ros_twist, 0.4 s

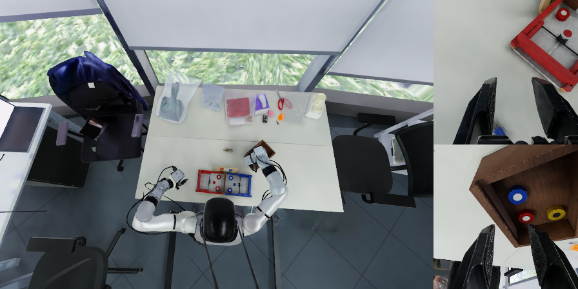R 342 -231 117, 9 -29 -95, 94 35 -2, 33. L 221 202 91, 45 -54 -71, -76 -65 1, 37. Camera 70 26 1122, 32 0 -95, 5 -100 1

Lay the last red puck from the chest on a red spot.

right_twist: {linear: {x: 0.051, y: -0.016, z: -0.003}, angular: {x: -0.20, y: -0.06, z: -0.05}}
right_gripper: {position: 0.032}
left_twist: {linear: {x: 0.000, y: 0.000, z: 0.000}, angular: {x: 0.00, y: 0.00, z: 0.00}}
left_gripper: {position: 0.038}
